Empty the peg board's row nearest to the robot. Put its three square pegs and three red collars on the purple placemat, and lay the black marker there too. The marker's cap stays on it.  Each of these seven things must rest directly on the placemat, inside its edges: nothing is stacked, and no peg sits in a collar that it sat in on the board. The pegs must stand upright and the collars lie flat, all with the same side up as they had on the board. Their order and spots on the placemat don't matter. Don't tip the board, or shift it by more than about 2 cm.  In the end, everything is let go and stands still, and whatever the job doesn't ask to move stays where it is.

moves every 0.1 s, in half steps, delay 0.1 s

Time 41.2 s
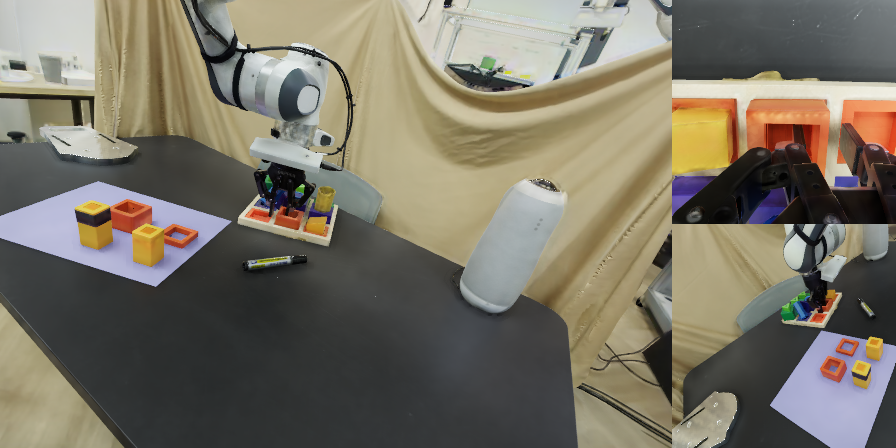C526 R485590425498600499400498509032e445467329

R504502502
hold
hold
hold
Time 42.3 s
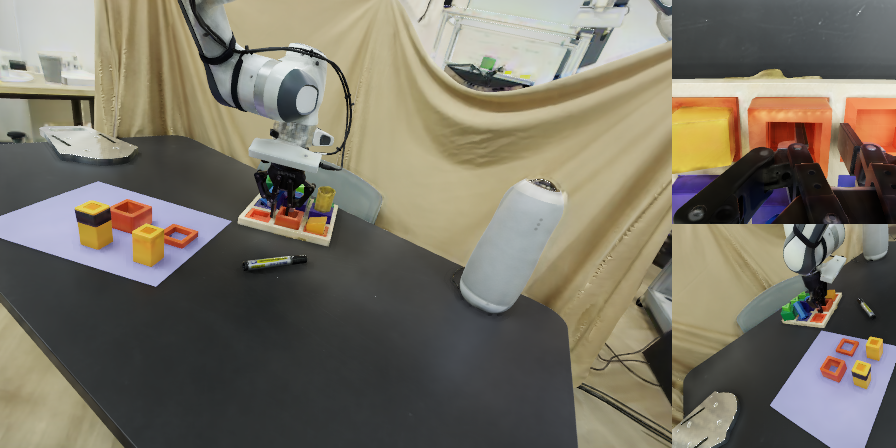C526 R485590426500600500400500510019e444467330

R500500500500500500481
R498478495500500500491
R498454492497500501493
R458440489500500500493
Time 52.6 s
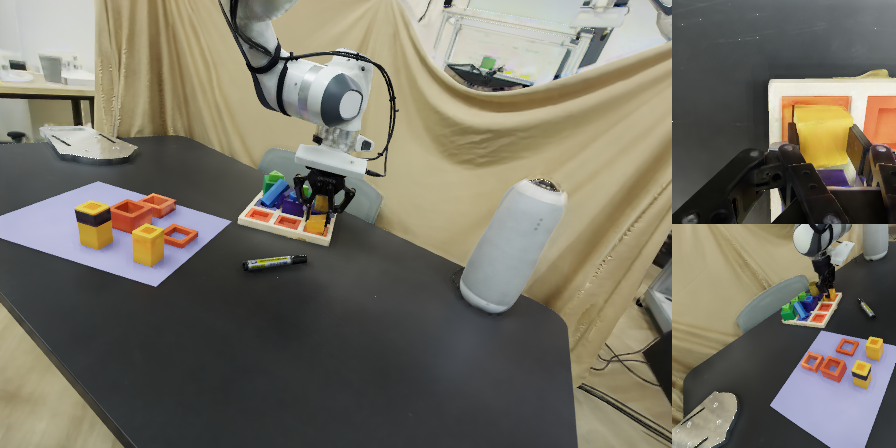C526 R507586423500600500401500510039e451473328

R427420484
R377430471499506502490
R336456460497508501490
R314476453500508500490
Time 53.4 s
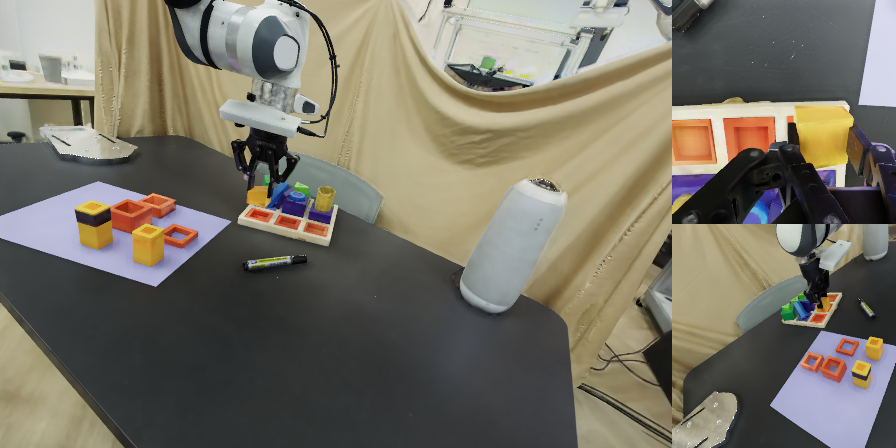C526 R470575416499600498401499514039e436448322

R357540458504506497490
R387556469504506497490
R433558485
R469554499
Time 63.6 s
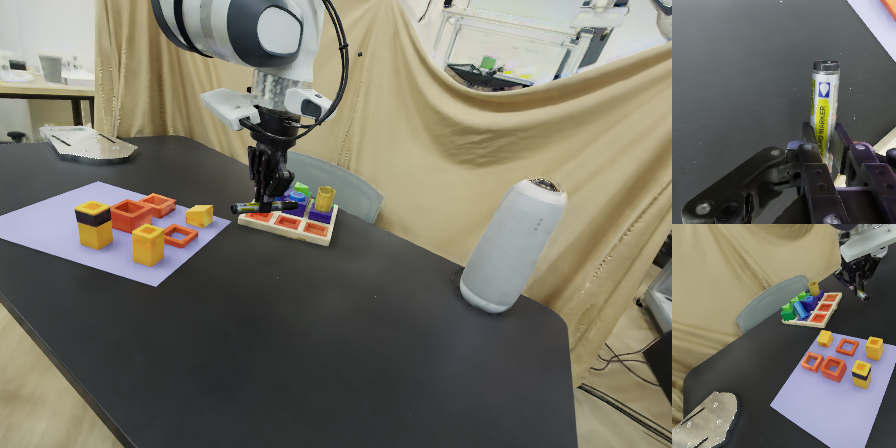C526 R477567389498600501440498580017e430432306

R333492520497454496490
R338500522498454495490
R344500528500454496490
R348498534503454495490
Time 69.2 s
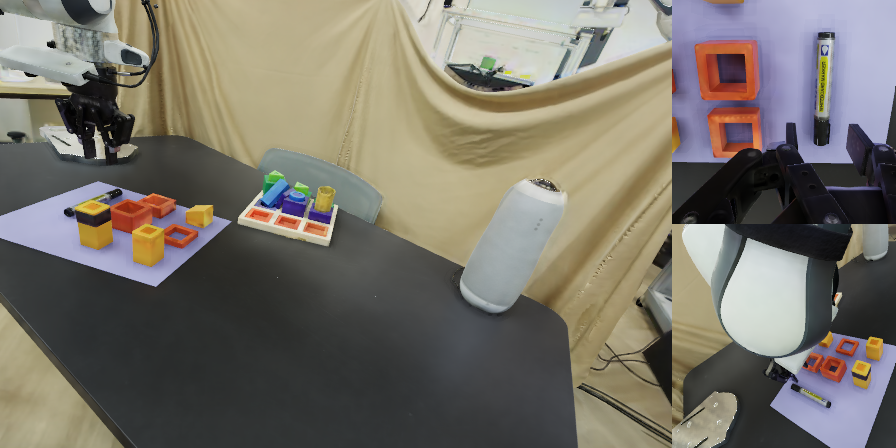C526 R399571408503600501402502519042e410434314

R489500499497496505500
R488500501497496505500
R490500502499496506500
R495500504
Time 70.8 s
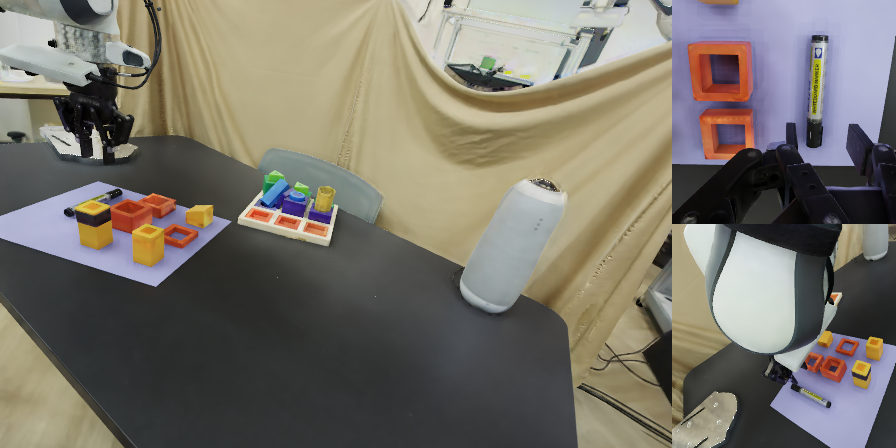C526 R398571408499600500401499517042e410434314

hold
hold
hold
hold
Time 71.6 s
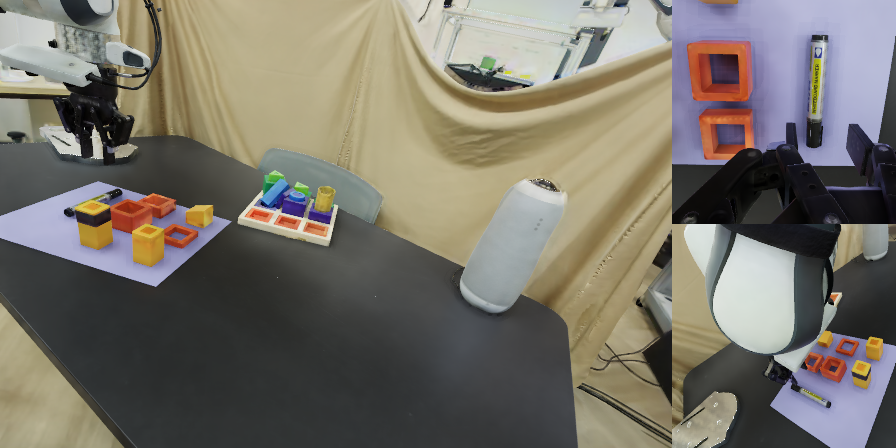C526 R398571408499600500401499517042e410434314

hold
hold
hold
hold
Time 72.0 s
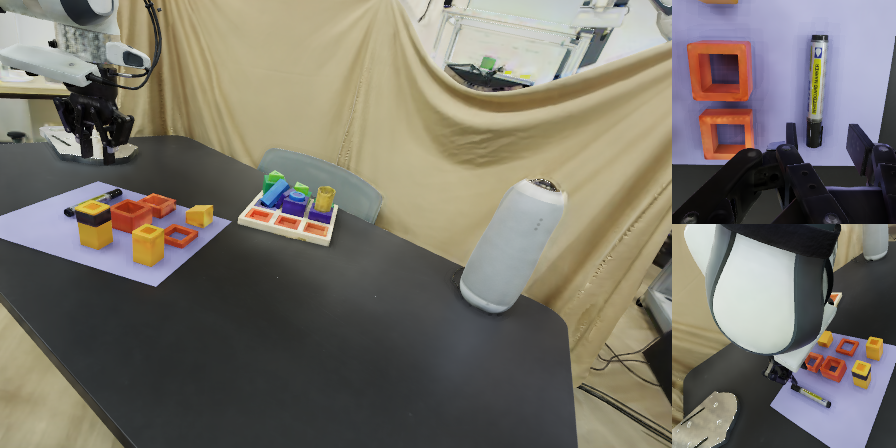C526 R398571408499600500401499517042e410434314

done
